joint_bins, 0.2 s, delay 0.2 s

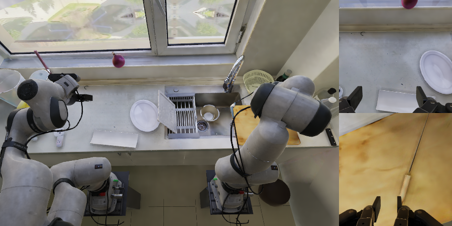R joints -1 11 -38 -142 15 152 -30, 368 -666 103, 3 -2 -100, -37 -93 1, 31. L joints 8 -63 3 -162 -3 127 12, 350 405 406, 48 -1 -88, -1 -100 0, 89. Camera -168 -44 1180, 49 1 -87, -1 -100 -2

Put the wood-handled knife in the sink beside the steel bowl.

122 129 132 130 126 128 134 101 128 128 128 128 128 128 128 255
